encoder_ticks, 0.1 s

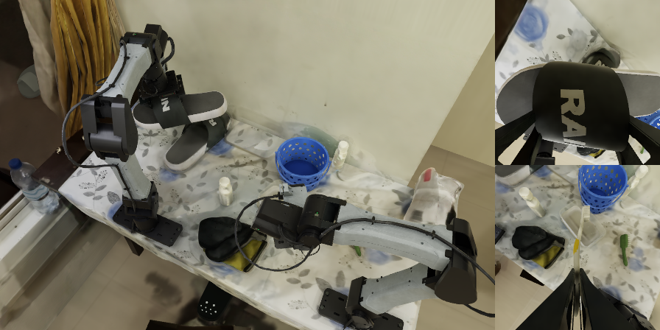R joints 95 66 61 -72 30 60, 64 -90 192, 48 24 -84, 51 -86 5, 8. L joints 17 85 84 -75 3 -22, 290 390 209, 24 2 -97, 61 -78 13, 81. Camera -389 -185 1028, 55 25 -80, 42 -91 0
3134,2803,2743,1233,2392,2733,8,2243,3016,3001,1194,2079,1797,81

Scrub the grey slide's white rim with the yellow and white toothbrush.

3119,2827,2795,1222,2324,2620,0,2172,2986,2998,1165,2092,1825,41
